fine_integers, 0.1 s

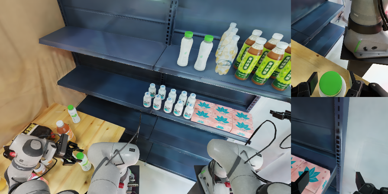R 240 -657 413, 85 0 -53, 0 -100 0, 88. L 71 537 180, 11 -70 -71, -99 -16 1, 63. Camera -352 166 1118, 71 -2 -71, -1 -100 2
23963,-65663,41311,-27429,26,-15301,8840,7128,53742,17989,19220,-16253,7837,6314

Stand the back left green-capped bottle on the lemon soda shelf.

23964,-65661,41312,-27427,27,-15301,8840,7478,54038,17378,19293,-16219,7942,6333
